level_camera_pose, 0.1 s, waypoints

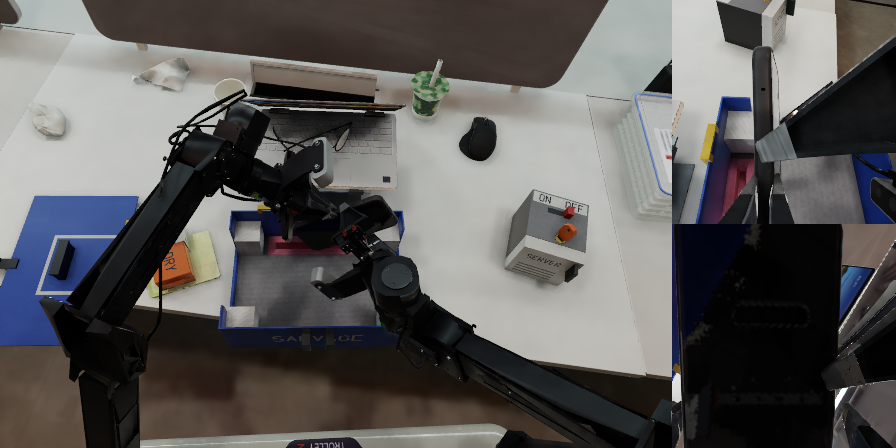R 61 633 362, -29 26 92, -51 -86 8, 88. L 13 613 372, 83 56 -4, 3 -11 -99, 11. Camera 850, 3 87 49, 100 -4 0
R515658340471526592449414508088 L503653343583556496503489401011

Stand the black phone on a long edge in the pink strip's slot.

R516658338471526592449414508088 L503653343584555495501488401000
